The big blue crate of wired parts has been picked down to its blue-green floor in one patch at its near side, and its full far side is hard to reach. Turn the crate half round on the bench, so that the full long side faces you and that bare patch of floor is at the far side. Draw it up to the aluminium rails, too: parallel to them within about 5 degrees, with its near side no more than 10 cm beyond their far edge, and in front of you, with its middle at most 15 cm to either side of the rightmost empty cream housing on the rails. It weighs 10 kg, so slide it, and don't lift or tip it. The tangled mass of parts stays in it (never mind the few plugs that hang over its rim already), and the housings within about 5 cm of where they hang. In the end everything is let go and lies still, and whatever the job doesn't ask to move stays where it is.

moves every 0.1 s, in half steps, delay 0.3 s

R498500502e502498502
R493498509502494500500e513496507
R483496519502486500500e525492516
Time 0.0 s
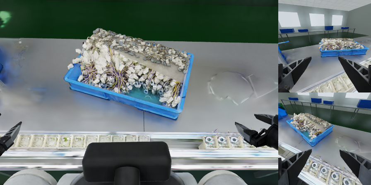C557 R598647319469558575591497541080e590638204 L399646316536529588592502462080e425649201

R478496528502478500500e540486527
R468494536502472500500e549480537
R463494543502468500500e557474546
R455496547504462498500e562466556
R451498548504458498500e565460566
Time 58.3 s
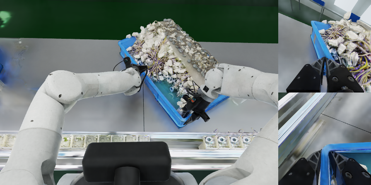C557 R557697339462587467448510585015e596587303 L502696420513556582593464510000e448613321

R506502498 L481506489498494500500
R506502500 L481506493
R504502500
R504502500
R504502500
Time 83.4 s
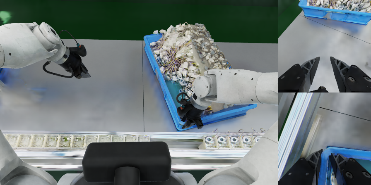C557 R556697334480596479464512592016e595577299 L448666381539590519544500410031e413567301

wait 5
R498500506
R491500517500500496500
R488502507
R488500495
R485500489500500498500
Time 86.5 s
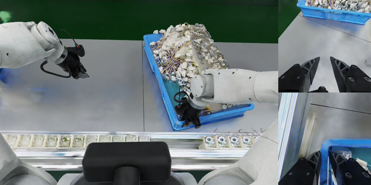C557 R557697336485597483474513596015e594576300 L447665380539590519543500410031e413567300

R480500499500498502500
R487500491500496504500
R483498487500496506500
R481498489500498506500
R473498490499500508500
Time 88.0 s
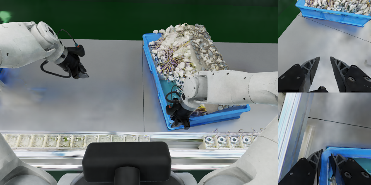C557 R544697335476596485476510597014e593578302 L447665380539590519543500410031e413567300

R399492483498504522500e485510517
R409492484499500518500
R352488480498502528500e478514526
R400494477497498518500
R372490481498500524500e474512528
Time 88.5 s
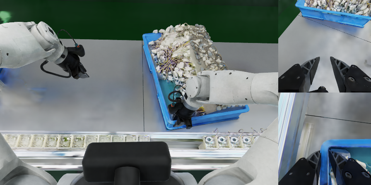C557 R544697337475596487482509598015e594579301 L447665380539590519543500410031e413567300

R400490477497496520500
R354482478498498528500e470510530
R500500500500500500500
R500500500500500500500
R518502499
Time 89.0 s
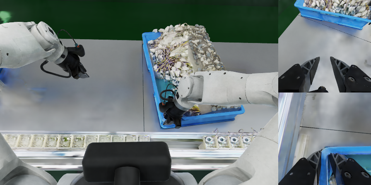C557 R542698338474596490487507599014e593580302 L447665380539590519543500410031e413567300

R516500505
R502500504
hold
hold
R488498503
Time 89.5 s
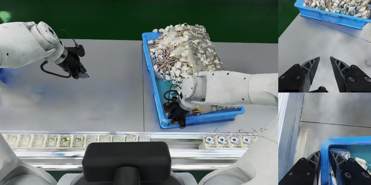C557 R542698338474596489487507599015e594580302 L447665380539590519543500410031e413567300

R474496504500498502500
R466496502
R475498492500498506500
R483500485500498506500
R483498483500498506500
R481498485500498506500
R473498484499498508500
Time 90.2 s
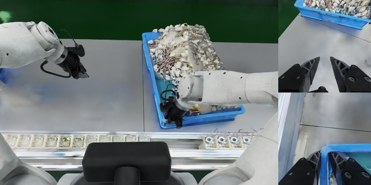C557 R537697337472596489486507599015e593580303 L447665380539590519543500410031e413567300

R465496482499498510500
R457496483499500510500
R447494484499500512500
R434492481497498516500e495508508
R435492483497498516500
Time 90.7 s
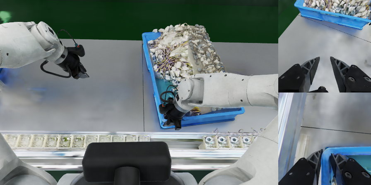C557 R536698337470595492487504599015e594581302 L447665380539590519543500410031e413567300

R439490482497498516500
R449492482497496512500
R449492484499496512500
R424490481497498514500e485508517
R437492482497498512500
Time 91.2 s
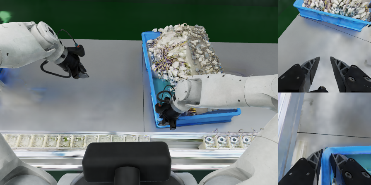C557 R531698338466594494490503599015e594583303 L447665380539590519543500410031e413567300

R407486483497500516500e475506522
R421490488499498512500
R391486484497498518500e468506530
R417492482499494514500
R441492486499498510500
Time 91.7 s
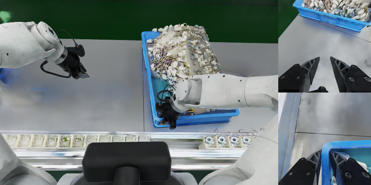C557 R529698339465594496493502600015e594583303 L447665380539590519543500410031e413567300

R451492487497498508500
R443488488499496510500e483502513
R437490492499500510500
R437488488499496512500e479502516
R437488494501496512500
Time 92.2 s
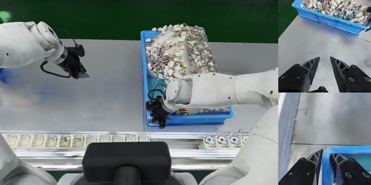C557 R519698340462592498496501600015e590584307 L447665380539590519543500410031e413567300

R427484495499498514500e471498518
R438488496499498512500e469494518
R408482498499498516500e456494527
R426488503503496510500
R388480504501496518500e444496534
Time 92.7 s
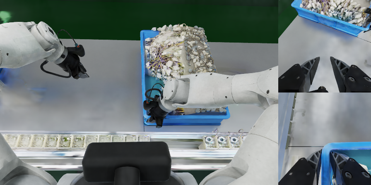C557 R516698341461592499500501600015e589586308 L447665380539590519543500410031e413567300

R420488502501494512500e450490528
R398484507501496516500e442490532
R408484504503494514500e450494528
R405484511505492514500e446494528
R413492514505494510500
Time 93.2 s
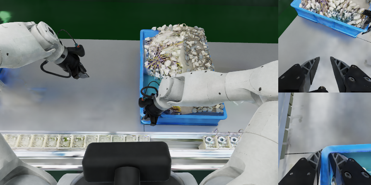C557 R512698344460592500504501600014e585586310 L447665380539590519543500410031e413567300

R383486518505494516500e432502537
R399490513503492512500e432496533
R415488518505492510500
R500500500500500500500
R500500500500500500500
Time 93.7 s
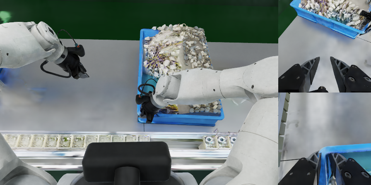C557 R511698346460592502508502600014e582585312 L447665380539590519543500410031e413567300

R474492506
R488498497
R498500496
hold
hold
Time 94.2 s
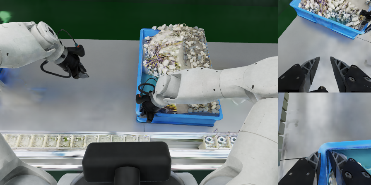C557 R509698346459591501508502600015e582585312 L447665380539590519543500410031e413567300

R490498499
R480496499502498504500
R482494507
R489494513500496504500
R489494519
R489494517502498504500e484492507
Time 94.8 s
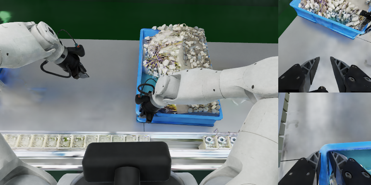C557 R508697347458591502508501600015e582585312 L447665380539590519543500410031e413567300

R484492523504500506500e480492507
R480490527506500506500
R472488532506502506500
R463486541509502509500e481502509
R467486538509502507500
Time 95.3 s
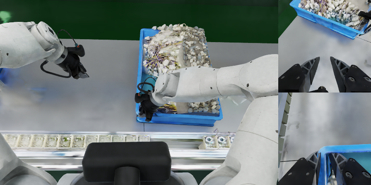C557 R507697348456590499506504600016e580585313 L447665380539590519543500410031e413567300

R470486532509502507500
R470486530509502507500
R470486532509502507500
R472486528509502507500
R457482541509504507500e471494510
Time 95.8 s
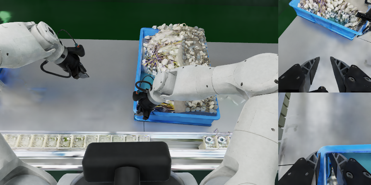C557 R503698350455589500507503600017e577585315 L447665380539590519543500410031e413567300

R462486537506504506500e469492510
R442478558513506509500e457492515
R449482550513502507500e461494515
R457484541510500505500
R431478569515504509500e445494520
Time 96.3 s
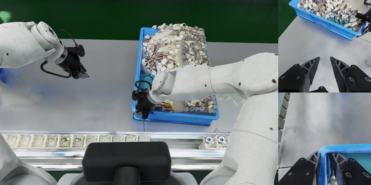C557 R502698351454589500509504599016e576585315 L447665380539590519543500410031e413567300

R449484542511500507500e451488515
R500500500500500500500
R500500500500500500500
R493494513
R494496504
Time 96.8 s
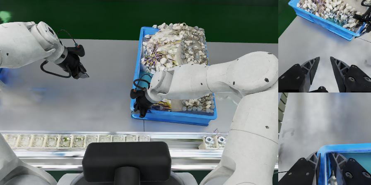C557 R501698351453588500511506599016e574586316 L447665380539590519543500410031e413567300

hold
Re492492501
Re492492501
hold
hold
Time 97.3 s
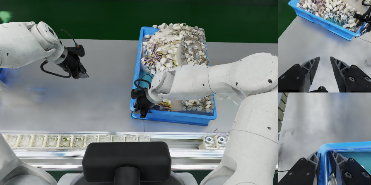C557 R501698352452588501511505599015e575586316 L447665380539590519543500410031e413567300

hold
R498498500500500500507
R498496500500500500507 L500498500
R506488500500500500505 L504500498498502502500
R512482497 L508502493498504504500
R534444500 L523504482497514510500
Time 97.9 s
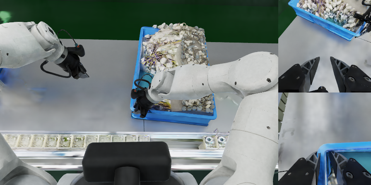C557 R501698352452588501511504599019e575585315 L447665380539590519543500410031e413566300

R554410500 L538504469495522514500
R577386515504500500479 L555504460493530519500
R593380517506498498479e555426424 L561504454494534523500
R602396525510498495490e547440427 L565504453494536523500
R598412529512494495500 L563504453496536522500
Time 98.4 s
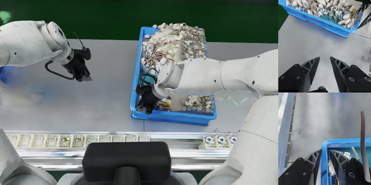C557 R508685351452588499509506599016e581577310 L452667376533594511532500405031e418564302

R568446521508498497500 L544504469499524516500
R539468519506502500500 L527500482499512508500
R516488505 L508500493
R508496503 L504500498
R504500502
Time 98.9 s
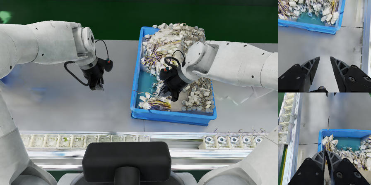C557 R529665355455590502506500600000e591566296 L466668365517599501505500400031e431559304

R504500502
R504500502
hold
hold
hold
hold
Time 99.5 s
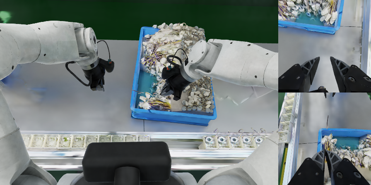C557 R530664355455589503506500600000e591566295 L467668365517599500505499400031e432559304

R504498502e500498498
R517494507502502498500e504496494
R535486514504506496500e507492485
R552478520506510496500e512488475
R568470527510512495500e518486467
R584462530512514495500e523486458
R596452529512516495500e527486450
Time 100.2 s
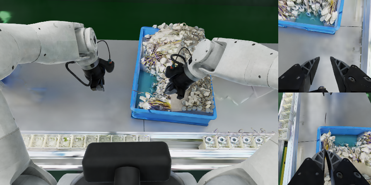C557 R537663357458590506509498600000e593564291 L467668365517599500505500400031e432559304

R608446526512520497500e528488444
R616444520514522499500e532492436
R623444511514522499500e533496430
R625442503514524501500e535502427
R626446495514524503500e535510423
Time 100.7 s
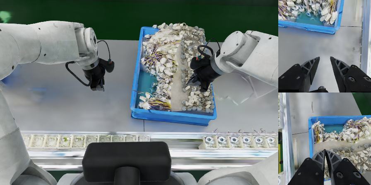C557 R563653363464591520524489596000e599562279 L467668365517599500505500400031e432559304

R623454483512524505500e537520423
R617466476511524507500e537530425
R606476468511522511500e535538427
R592490465511518513500e533548431
R576502465509516515500e532556440
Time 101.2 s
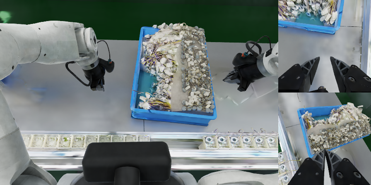C557 R593644359468589533542482589000e607564263 L467668365517599500505500400031e432559304

R558514466507512518500e531564450
R540528471505508518500e527568460
R521536479503504520500e524572474
R503542486503500520500e521574484
R488544495503494518500e518572497
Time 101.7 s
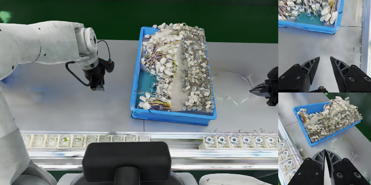C557 R614648348464584540556485581000e615577249 L467668365517599500505500400031e432559304

R472542506501490518500e515570511
R461540515501486516500e512564523
R453536519501482512500e508556532
R450528524499480508500e505548538
R448520530500478504500e501540546
